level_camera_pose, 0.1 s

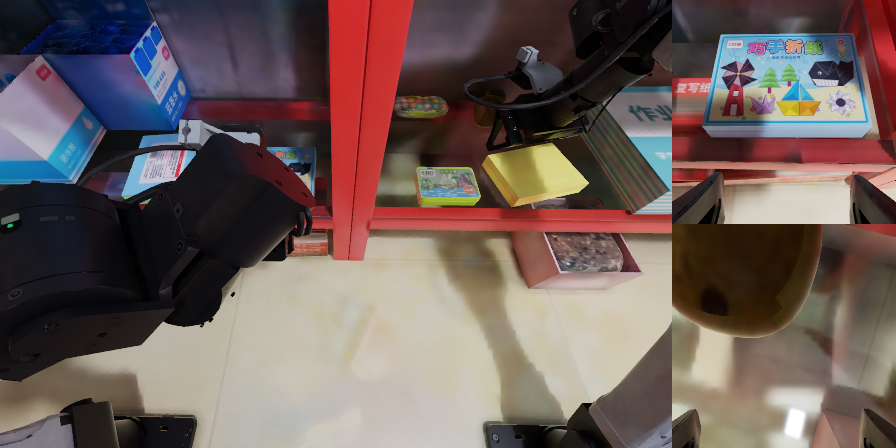R 314 357 395, -12 94 31, 97 5 25, 78. L -102 298 210, 0 62 78, 100 1 -1, 63. Camera 375, 0 85 52, 100 0 0
R579589349488594531597505525078 L475574302500562578600501499063

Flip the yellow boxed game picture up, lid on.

R580589345492595531598501522078 L475574303500562578600501499063
